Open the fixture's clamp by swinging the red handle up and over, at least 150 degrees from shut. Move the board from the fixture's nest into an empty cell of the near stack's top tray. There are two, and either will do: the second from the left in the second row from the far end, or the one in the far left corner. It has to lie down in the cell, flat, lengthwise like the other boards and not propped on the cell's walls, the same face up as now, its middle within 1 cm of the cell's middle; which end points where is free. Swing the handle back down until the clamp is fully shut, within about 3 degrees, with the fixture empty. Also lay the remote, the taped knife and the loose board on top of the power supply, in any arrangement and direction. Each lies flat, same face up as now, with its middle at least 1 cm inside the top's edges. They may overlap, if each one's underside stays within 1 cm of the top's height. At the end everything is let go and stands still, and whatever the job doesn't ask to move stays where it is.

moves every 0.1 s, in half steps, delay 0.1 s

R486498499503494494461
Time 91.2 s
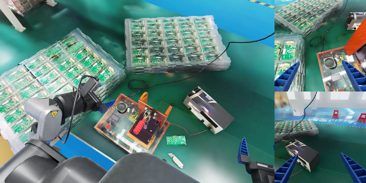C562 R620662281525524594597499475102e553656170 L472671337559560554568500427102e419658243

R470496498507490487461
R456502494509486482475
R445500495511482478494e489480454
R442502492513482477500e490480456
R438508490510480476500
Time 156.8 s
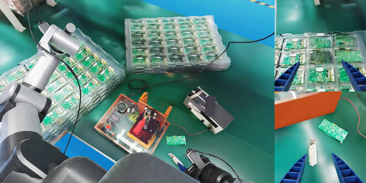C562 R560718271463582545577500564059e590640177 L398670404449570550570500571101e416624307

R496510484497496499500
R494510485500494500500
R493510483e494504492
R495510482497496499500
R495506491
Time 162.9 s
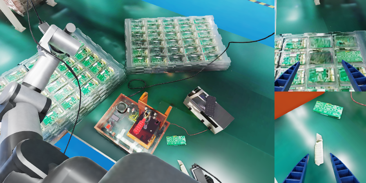C562 R565723257478582553592500539050e579639159 L398670404449570550570500571101e416624307

R498510508
R496512509
R497512506
R496510509
R498512508
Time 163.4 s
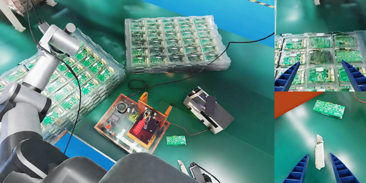C562 R564726259478582553592500539050e578641161 L398670404449570550570500571101e416624307

R496510509
R498512508
R496512509
R498510505
R498508505
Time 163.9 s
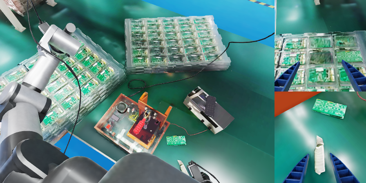C562 R563728260478582553592500539050e577643163 L398670404449570550570500571101e416624307

R498508505
R497506504
hold
hold
hold
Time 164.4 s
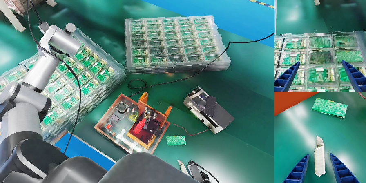C562 R563729261478582553592500539050e577643163 L398670404449570550570500571101e416624307

R499500503500500500494
R499500503500500500494
R500500500500500500488
R500500500500500500488
R500500500500500500488
R500500500500500500488
